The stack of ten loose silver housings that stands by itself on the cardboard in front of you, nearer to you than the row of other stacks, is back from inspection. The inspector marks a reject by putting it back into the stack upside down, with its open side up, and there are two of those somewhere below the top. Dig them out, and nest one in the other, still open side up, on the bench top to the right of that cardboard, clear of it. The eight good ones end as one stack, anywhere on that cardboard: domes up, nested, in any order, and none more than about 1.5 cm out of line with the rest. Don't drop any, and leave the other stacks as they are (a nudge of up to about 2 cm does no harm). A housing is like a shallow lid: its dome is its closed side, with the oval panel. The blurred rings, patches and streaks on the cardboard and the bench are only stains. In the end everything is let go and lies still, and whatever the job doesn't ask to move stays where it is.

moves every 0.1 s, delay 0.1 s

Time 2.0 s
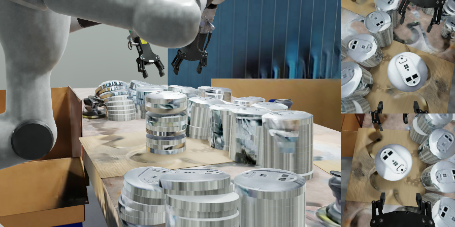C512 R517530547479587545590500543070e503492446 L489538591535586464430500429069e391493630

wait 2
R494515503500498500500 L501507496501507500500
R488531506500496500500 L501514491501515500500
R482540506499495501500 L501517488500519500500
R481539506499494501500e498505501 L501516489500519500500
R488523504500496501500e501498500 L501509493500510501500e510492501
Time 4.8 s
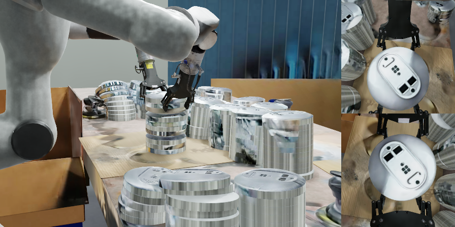C512 R508559553475586544587500550070e501499449 L491559583525587457413500450069e399494629

R499500502500501500478 L501499497500500500479
R497499503500500500485 L501498496499501500485
R495497504501499500494 L501497491498502499493
R494491504 L500492491498502499495
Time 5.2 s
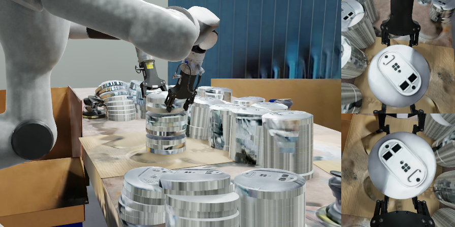C512 R509560553476587543588500548053e501498449 L492559584525587458414500449053e399494629

R494486504e504488500 L500486491
R495481505e505485500 L501481491e503489503
R496480505501498500506 L502480491499502499506e503488503
R494487505 L500487491
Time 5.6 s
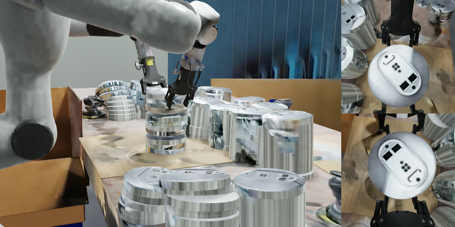C512 R510556552477587543588500548052e502496448 L492555584525587458414500449053e399492629

R493493505 L499493491
R493496504 L499496491
R493496504 L499496491
R493496504 L499497490
R493496504 L499497490
R493496504 L499497491
R493496504 L499497491
R493496504 L499497490
R493496504 L499497491
R493496504 L499497491
R493496504 L499497490
R493496504 L499497490
R478496505 L484497491
R463496506 L469497492
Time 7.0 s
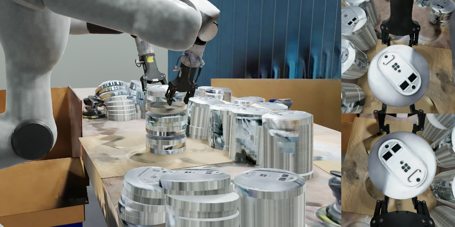C512 R509554552477588542588500548052e502495448 L491553584525587459414501449052e397490630

R449496506502498501500 L455497493
R442495506502498501500 L448497493
R439496506502497501500 L444497493498502500500
R439496507502497501500 L444498493
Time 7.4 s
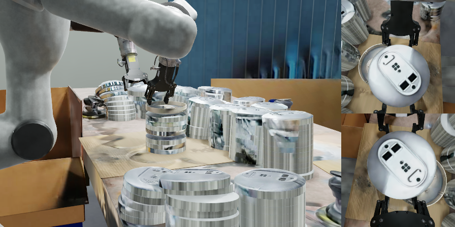C512 R491554553477588542588500547051e500499447 L473553585526587459414501449052e381485632

R439496507502498501500 L444498494
R438496506502498501500 L444499494498502500500
R455516505503497501500 L460519493498502501500
R471535505503497502500 L476538492498501501500
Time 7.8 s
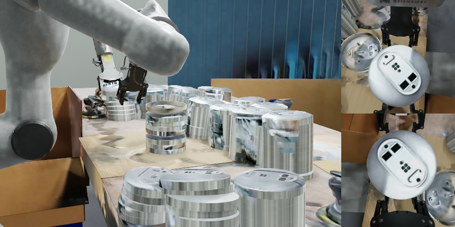C512 R471555554478588543588499547051e497507449 L453554586526587459414502449052e363474630

R483547502501498502500 L489548489497502501500
R490550502e490514499 L495551489497502501500
R493551502e491513500 L499552489497502500500
R493551501 L499552488497502500500
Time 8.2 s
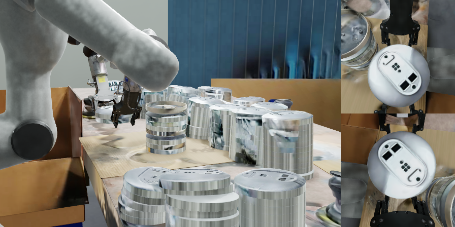C512 R467578555477587543588499548051e492515448 L449577586526588459414502450050e366479630

R492544502 L498545489497501500500
R492537502 L498537489
R494523503 L500523490
R494513503 L500513490
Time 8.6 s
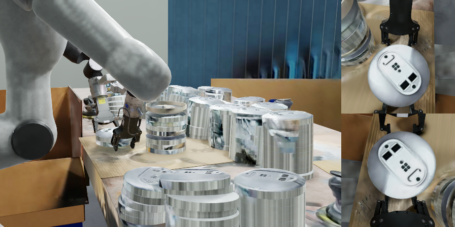C512 R466593554476587543587500548050e489519449 L448592586525587458414501449050e370487630

R499504499 L499505498
R502501493 L496502503
R502499494 L496500503
R501500497 L497501502
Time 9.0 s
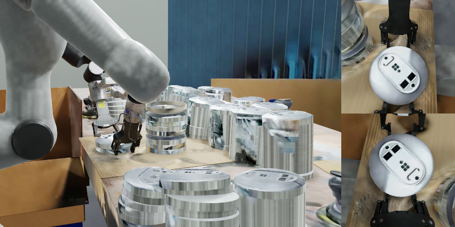C512 R467595553476587544587500549049e488519448 L448594587526586456413501450049e371489630

L498500499
L498500499
L498500499e497504498
L498501499e497504498
L499501499
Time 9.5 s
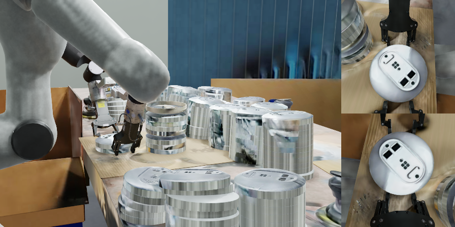C512 R467595553476587543587500549049e488519447 L447594587525586456413500450049e370489629

hold
hold
hold
hold
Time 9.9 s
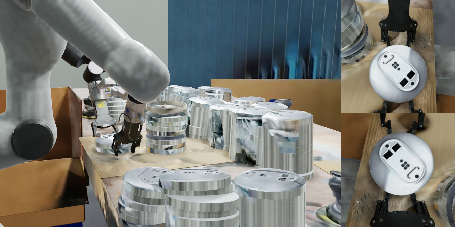C512 R467595553476587544587500549049e488519447 L448594586525586456413500450049e370489629

hold
hold
hold
R501493497500500500521 L501493504501500501520
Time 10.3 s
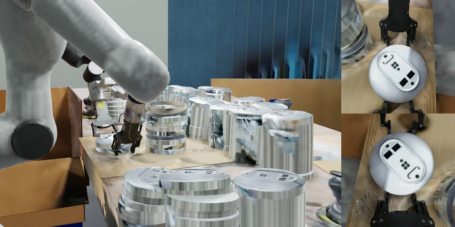C512 R467595553476587544587500549049e488519447 L447595586525586456413500450049e370489629

R503487495500500500521 L502485508501501501520
R507475496500500500514 L516476520500500499514
R509466497 L527473529
R511458498 L539469528
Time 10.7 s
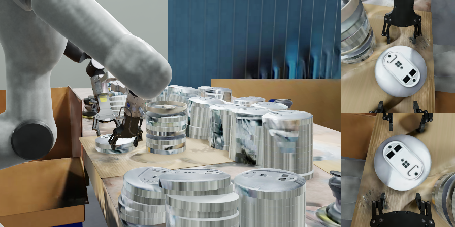C512 R468586551475587543587501550069e490516444 L451587593523587456413498451068e371487630

R511454497501500500500 L544465520
R512452498 L548463509
R513452497502500499500 L549463502
R516453502502499499500 L550462496
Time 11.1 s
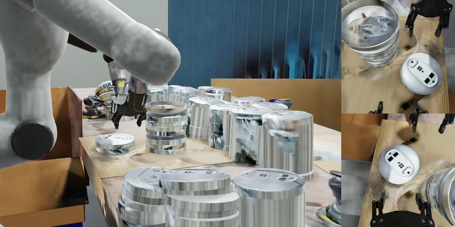C512 R471567549474586544587501550069e495509442 L468574597523587456413498451068e379489631

R519455505502499500500 L550462496
R527469518504498501500 L550462495
R533484527504498501500 L549463495
R528493526503499501500 L542467496
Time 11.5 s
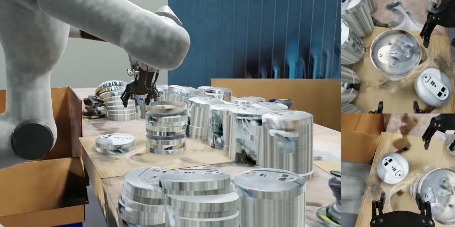C512 R479555553471584546585501553069e498503444 L485561596523587456413499450068e391491630

R520497522502499501500 L535472497
R511500511 L520485499
R504500504 L508494499
hold
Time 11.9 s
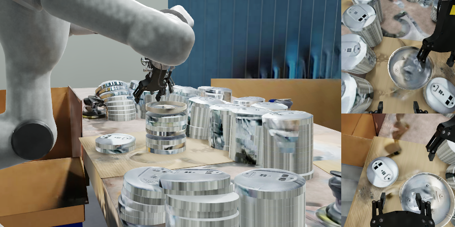C512 R485554560469582548584501554069e500501450 L496553595525586456413500451068e401491629

hold
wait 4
R501507501501500500460
R501513501501500500460
R500518500500500500471
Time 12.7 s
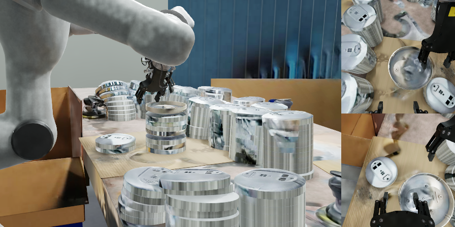C512 R486555561469582549584500554048e500502450 L496552595525587456413500451068e401491629

R500518500499500500490
R499511500
R499504500
hold
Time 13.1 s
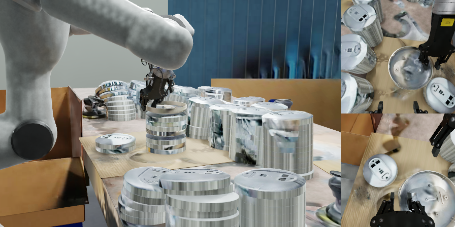C512 R486560561469582548584500554029e499503450 L496552595525587456413500451068e401491629

hold
hold
R500501500500500500471
R500500500500500500471
R500500500500500500483
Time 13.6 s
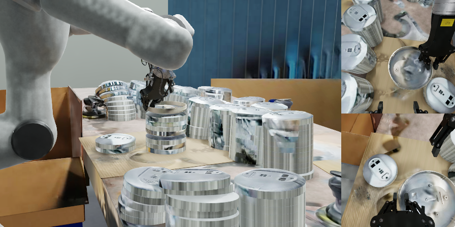C512 R486560561469582548584500554004e499503450 L496552595525587456413500451068e401491629

R499499500
R499493500
R499488500
R500483501
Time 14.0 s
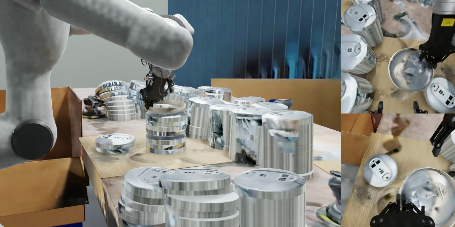C512 R486559561469582548584500554004e499503450 L496552595525587456413500451068e401491629

R502481500
R502487500
R502494500
R500498500
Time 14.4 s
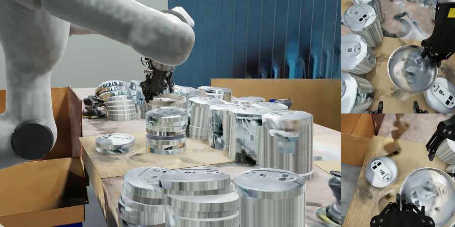C512 R486555561469582548584500554004e500501450 L496552595525587456413500451068e401491629

R500498500
R501498500
hold
hold
hold
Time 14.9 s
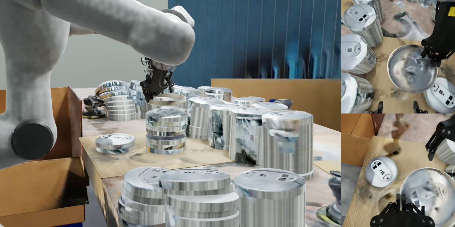C512 R486554561469582548584500554004e500501449 L496552595525587456413500451068e401491629

hold
R505500485501502500497
R511500471501505500497
R520502454499508500497
R522502445499508500497
R524508441500509500497
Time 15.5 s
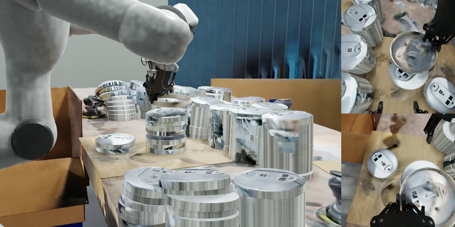C512 R491553547473582551588500548004e497499436 L496552595525587456413500451068e401491629

R523514441500509500497
R522526444499509500497
R520534448499508500497
R517540450498508501497e476498471
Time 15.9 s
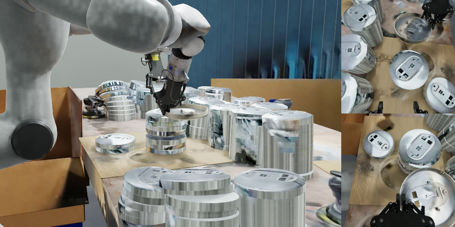C512 R501560526479581555593498538004e488495416 L496552595525587456413500451068e401491629

R518543450498508501497e478499476
R517545452499507501497
R517546451498508501497
R515542455498507501497
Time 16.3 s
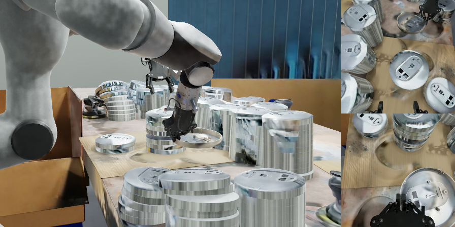C512 R509575507485581556596498529004e481494407 L496552595525587456413500451068e401491629

R512538460499506501497
R507528475499504501497
R502521486498502501497
R500516496
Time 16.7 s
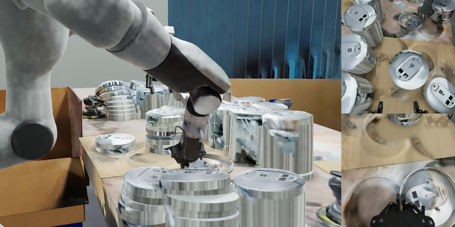C512 R513588495488582556598499522004e478494404 L496552595525587456413500451068e401491629

R499517498
R498511499
R498505499
R500503499
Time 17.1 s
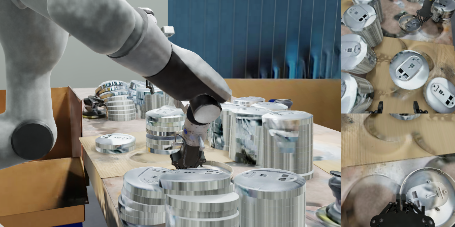C512 R513592494488582556598500522004e478496405 L496552595525587456413500451068e401491629

R499503499
R499503499
hold
hold
hold
